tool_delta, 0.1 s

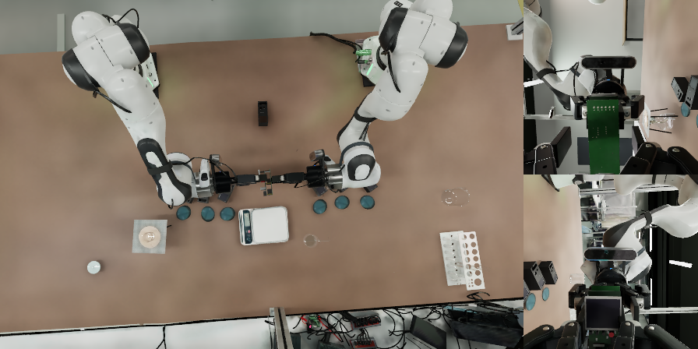R 11 1241 123, 99 0 10, 0 -100 -1, 35. L 44 1238 117, -100 0 -8, 0 100 4, 68. Camera 1525, 0 99 11, 100 0 0

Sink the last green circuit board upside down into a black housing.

R500500500500500500465 L497502505499499499501
